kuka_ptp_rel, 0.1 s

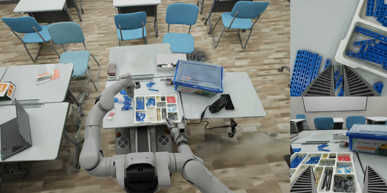R joints -167 -43 22 -164 40 -8 -35, 362 -249 158, 93 2 -37, 2 -100 -3, 119. L joints -15 2 132 -48 -69 45 -46, 647 77 26, 13 -4 -99, -94 -33 -11, 18. Camera -129 -33 1271, 53 -1 -85, -5 -100 -3

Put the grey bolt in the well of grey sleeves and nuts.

L: PTP_REL {A1 0.22, A2 -0.10, A3 0.05, A4 0.27, A5 0.04, A6 -0.10, A7 -0.04}
